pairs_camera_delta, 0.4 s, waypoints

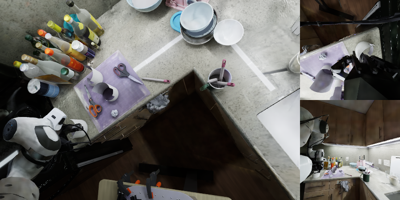R -364 149 883, 27 16 95, -94 25 22, 24. Camera 852, -26 -14 -96

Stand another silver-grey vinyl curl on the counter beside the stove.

position x=-6 y=-29 z=-57 rotation rx=+0.7 ry=-0.6 rz=+0.2 grip=+15
